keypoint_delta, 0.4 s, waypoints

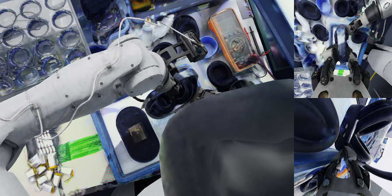R 141 975 223, -71 63 31, -58 -77 24, 0. L 67 820 229, 38 92 13, 50 -9 -86, 23. Camera 1029, 0 98 22, 100 0 0

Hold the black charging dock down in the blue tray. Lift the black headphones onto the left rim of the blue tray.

R501501500500502499500502499 L496456498489502520512498480
